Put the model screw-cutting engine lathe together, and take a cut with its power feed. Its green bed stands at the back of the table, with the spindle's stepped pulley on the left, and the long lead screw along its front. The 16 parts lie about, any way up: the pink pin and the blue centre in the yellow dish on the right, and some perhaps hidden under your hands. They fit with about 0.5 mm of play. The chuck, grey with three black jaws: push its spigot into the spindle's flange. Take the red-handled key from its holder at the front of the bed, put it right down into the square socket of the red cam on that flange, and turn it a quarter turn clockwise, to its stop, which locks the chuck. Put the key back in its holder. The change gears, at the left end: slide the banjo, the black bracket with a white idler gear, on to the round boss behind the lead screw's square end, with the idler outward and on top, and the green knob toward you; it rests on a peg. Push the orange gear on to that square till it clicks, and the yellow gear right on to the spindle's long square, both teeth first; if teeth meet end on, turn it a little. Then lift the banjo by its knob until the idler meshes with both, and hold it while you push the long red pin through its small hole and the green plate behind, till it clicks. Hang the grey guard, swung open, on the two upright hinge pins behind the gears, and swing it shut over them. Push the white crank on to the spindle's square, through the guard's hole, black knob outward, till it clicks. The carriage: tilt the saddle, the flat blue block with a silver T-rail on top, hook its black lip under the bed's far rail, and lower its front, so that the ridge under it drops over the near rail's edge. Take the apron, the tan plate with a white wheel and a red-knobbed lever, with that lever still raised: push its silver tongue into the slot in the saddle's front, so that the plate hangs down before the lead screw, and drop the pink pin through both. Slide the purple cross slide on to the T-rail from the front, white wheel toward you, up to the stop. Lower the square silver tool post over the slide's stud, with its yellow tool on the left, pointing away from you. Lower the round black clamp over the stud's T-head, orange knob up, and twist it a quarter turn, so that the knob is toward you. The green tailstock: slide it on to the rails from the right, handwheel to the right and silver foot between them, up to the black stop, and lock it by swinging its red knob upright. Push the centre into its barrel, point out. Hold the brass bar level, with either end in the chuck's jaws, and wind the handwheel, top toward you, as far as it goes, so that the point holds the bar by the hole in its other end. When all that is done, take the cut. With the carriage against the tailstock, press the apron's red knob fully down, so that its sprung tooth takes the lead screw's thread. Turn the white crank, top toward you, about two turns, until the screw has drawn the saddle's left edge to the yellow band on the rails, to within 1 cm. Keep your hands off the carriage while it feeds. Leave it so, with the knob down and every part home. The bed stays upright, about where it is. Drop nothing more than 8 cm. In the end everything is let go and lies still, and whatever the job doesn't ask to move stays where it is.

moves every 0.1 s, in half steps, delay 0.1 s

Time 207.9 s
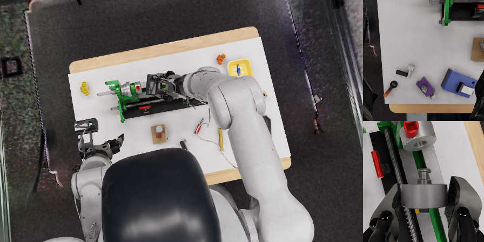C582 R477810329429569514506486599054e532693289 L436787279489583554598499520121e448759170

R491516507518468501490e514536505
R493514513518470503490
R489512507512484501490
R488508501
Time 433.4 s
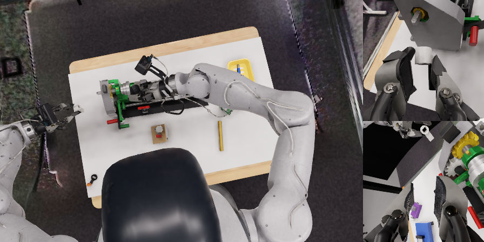C582 R456786315408537489520570568024e573724287 L408806309581533549543524413017e382732225

R475488556505500484500 L519512542509516533490
R476486552505500486500 L529512538510516529490
R478488544505502490500 L531510533506514523490
R481490533503500492500 L528508526505512518490
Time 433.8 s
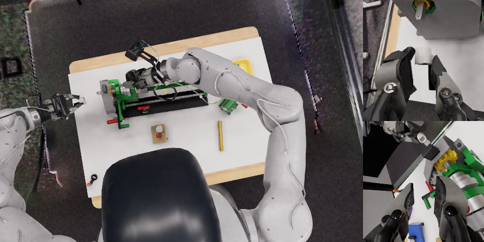C582 R452785325412547491527566570024e566721289 L411809317576548543526537411017e383730231

R486494521 L517504515503506512490
R486492519502500496500 L517502509502504506490
R489496515502500494500 L517502507502504506490
R489494517 L517502509502504506490
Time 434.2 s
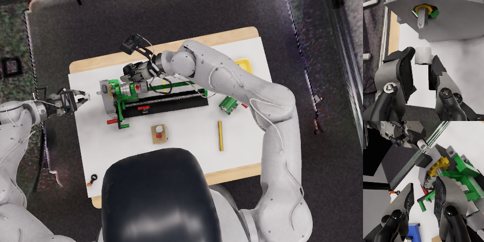C582 R451785330414551491530564571024e561720290 L415810320574554541519541411017e384729233

R491494515502500496500 L517502507
R491496513 L516504505502502504490
R489494513502500498500 L516504505502504504490
R491496513500500496500 L516502505502504504490
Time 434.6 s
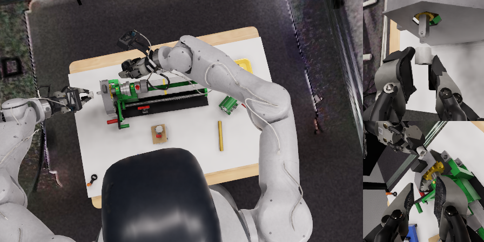C582 R450784333416554492533562572024e558719291 L418810322573555540517542411017e384729234

R491494509 L510502505
R494494504 L506502500
R496496500
R496498500
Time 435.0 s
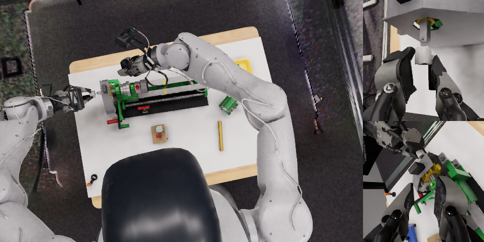C582 R449784334417555492534561572024e556719291 L419810322573556539515543411017e385729234

R496498500
R496498500
R496498500
R496498500
R496498500
R496498498
R496498498
R496498498
R496498500
R496498500
R496498498
R496498498
R496498498
R496498500
R496498500
R496498498
R496498498
R496498498
R496498500
R496498500
R498498500
R496498498
R496498498 L502498498506502498490
R496498498 L504498498510504497490
L506502495506502498490
L504504496
L508502499
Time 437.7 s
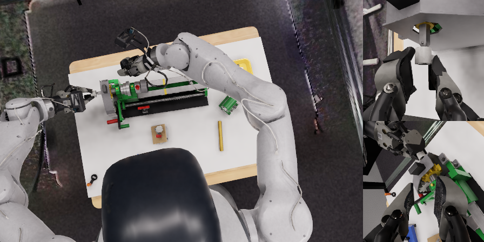C582 R449784334417555492534561572024e555719291 L421810322574554541513548413017e385729234

L506500500
L508500501
L508500501
L508500501
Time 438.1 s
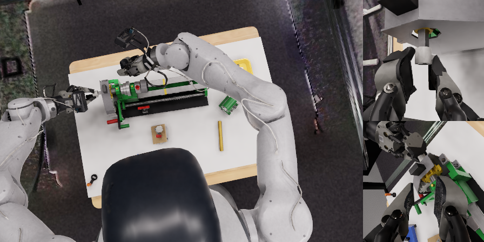C582 R449784334417555492533561572024e555719291 L422810323574554541513548413017e384729234

L512500501
L516500501
L520500502
L500500500500500500490
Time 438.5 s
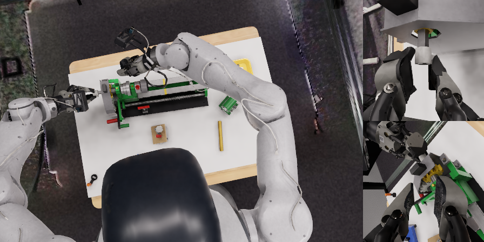C582 R448784334417555492533561572024e555719291 L422810323573555542514548413017e384729234

L500500500
L494500500
L496500500
L498502498
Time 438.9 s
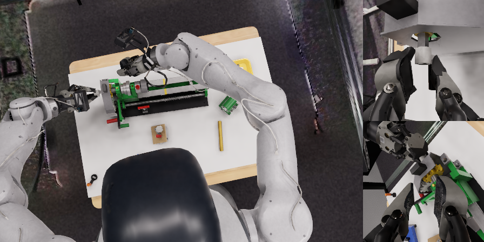C582 R448784334417555492533561572024e555719291 L423810323573554541513548413017e385729234

L498502494498500496490
L502502496
L506502496
L510502499
L514502499
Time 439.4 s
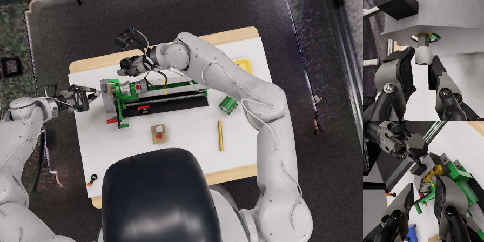C582 R448784334417555492533561572024e555719291 L424810323574554541514548413017e385730234

L512502497
L512502497
L510502497
L508502497
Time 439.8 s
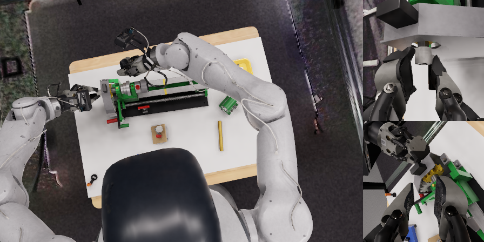C582 R448784334417555492533561572024e555719291 L426810324574554541514548413017e385730234

L506502496
L508502497
L508502497
L508502497
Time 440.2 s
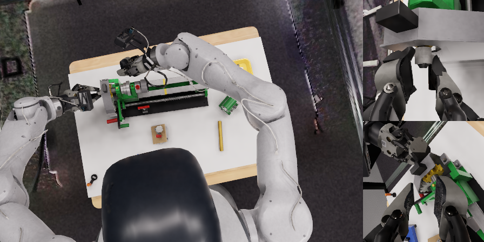C582 R448784334417555492533561572024e555719291 L427810324574554541514548413017e385730234

L506502496
L504502496
L504502496
L504502496
L502502496
L502502496
L502502496
L502502496
L502502498
L502502498
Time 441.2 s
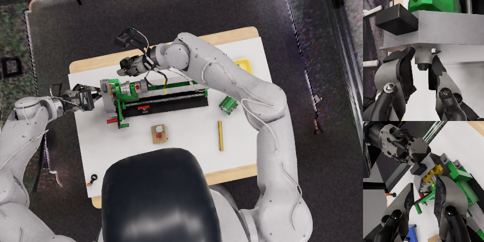C582 R448784334417555492533561572024e555719291 L427810324574553542514548413017e385730234

hold
hold
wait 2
R500500500500500500540 L502502498500500500514
R500500500500500500540 L502502498500500500508
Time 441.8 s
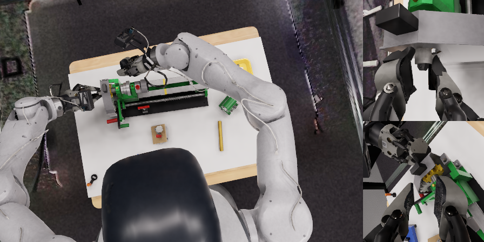C582 R448784334417555492533561572031e555719291 L427810324574553541514547413018e385730234

R500500500500500500540 L502502498500500500505
R500500500500500500523
R500500500500500500511
hold
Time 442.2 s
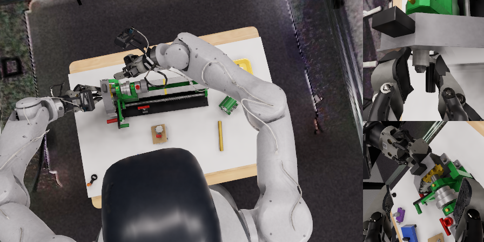C582 R448784334417555492533561572078e555719291 L428810323574553541514547413025e385730234

hold
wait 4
R508512475505496492500 L496498500
R516526449509492485500 L494496498
R521532435509490483500 L494496498
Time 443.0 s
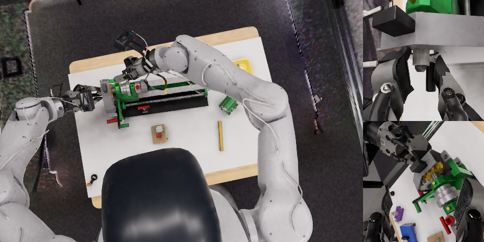C582 R449785331419558492534558574079e557718291 L428810323574553541514547413025e385730234

R517518463505494488500 L498496500
R517518463505494488500 L498496500
R522526454509492485500 L496496500
R521532434509488483500 L494494500
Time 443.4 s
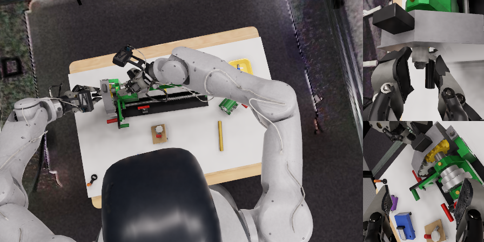C582 R452791321426566491536551578079e561716291 L427810323574553541514547413025e384730233

R515518463505494488500e514504497 L498494500
R515516463505494488500e514506497 L498494500
R518524451507494487500 L498494500
R520532431507488483500 L494494500
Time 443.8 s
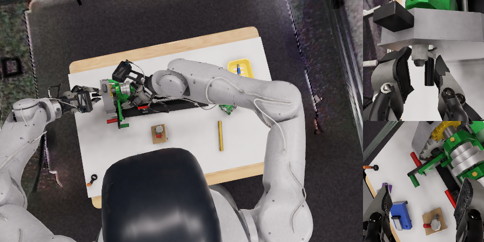C582 R455795312433574492537543583079e564715291 L426810322574553541514547413025e384729233

R515520461505492488500 L498494500
R513518463505494488500 L498494502
R518526451509492485500 L496494502
R520532431509488483500 L494492500
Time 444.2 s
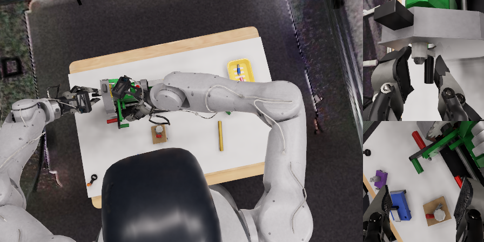C582 R458800302441581492536535586079e564714291 L426809322574553541514547413025e383729232

R512518457505492488500 L496494500
R511518459505492488500e496508500 L498494502
R518526451507492485500e492510499 L496494502
R518532429505490482500 L494492500
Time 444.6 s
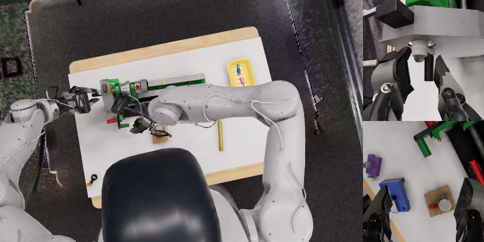C582 R462805293450587494535526590079e563714292 L425809321574553541514547413025e383729232

R512520455505492488500 L496494500
R510520455505492490500 L498494502
R518528449507492485500 L498494502
R520534429508488481500 L496492500
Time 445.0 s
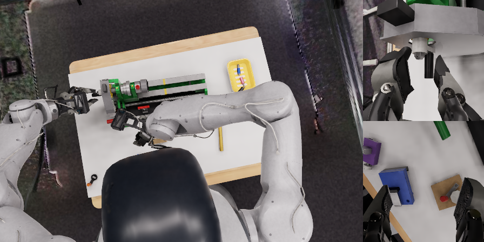C582 R464810283459591496533519593079e560715292 L424808321574554541514547413025e382728231

R512520455505492488500 L498494500
R512520455505492488500e480514496 L498494502
R518528449509492485500e470518494 L496492502
R516534425505488482500 L494492500
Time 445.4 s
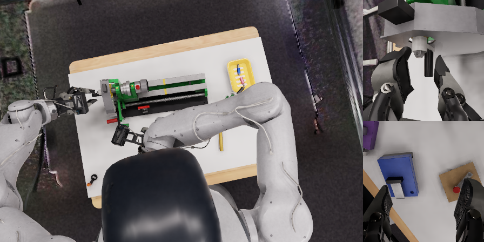C582 R467815274469595500529510595079e554717291 L423808320574554541514547413025e382728231

R512522453503490488500 L498494500
R509518461503492490500 L498494502
R513522463507494489500 L498494502
R512524455505492488500 L496494502
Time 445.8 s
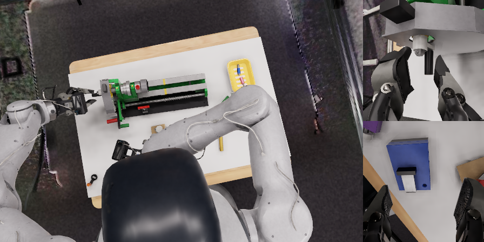C582 R470820264477597502525504597079e547719290 L423807320574553541514547413025e381727230

R511518463503492490500 L496494500
R510514473503494492500 L498494500
R507510485502498494500 L500496502
R503514492 L500494502
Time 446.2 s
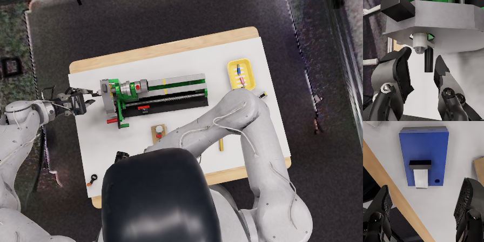C582 R472823257483599503521500598079e542721289 L422807320574554541514547413025e381727230

R500518500 L498494502
R500518502 L498494502
R500516502 L498494502
R500516502e502518494 L498494502
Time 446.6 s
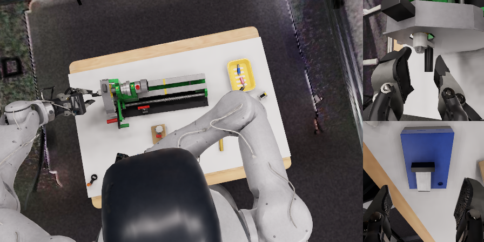C582 R471825257484599503521500598079e540722288 L422807320574554541514547413025e380727230

R500518502e504518494 L498494502
R502512500 L498494502
R502506504 L500496502
R502502504 L502496502
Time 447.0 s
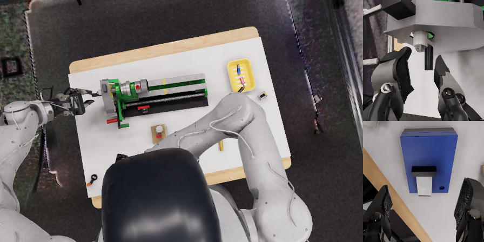C582 R471828256484599503521500598079e540725287 L421806319574554541514547413025e380727229

R502502504 L502496502
R502502504 L500496502
R502502504 L500496502
R502502504 L500496502
L500496502
L500496504
L500496504
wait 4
R500506502
R498512502
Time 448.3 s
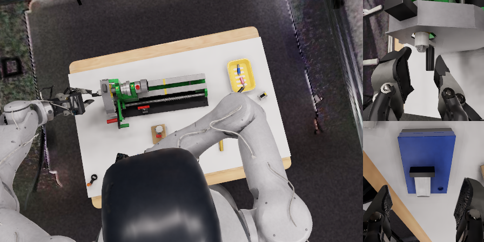C582 R471828257484599503521500598079e540725287 L421806320574553541514547413025e380727230

R498514502
R498512500500498498500
R498512500
R496514500
